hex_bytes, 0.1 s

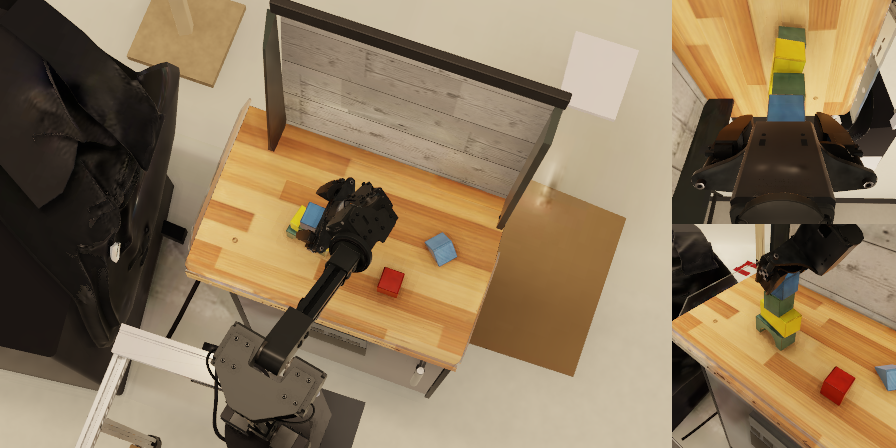R -25 1324 366, -44 87 22, -41 2 -91, 51. Camera 1442, 0 97 26, 100 0 0

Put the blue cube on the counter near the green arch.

804805803800800800000
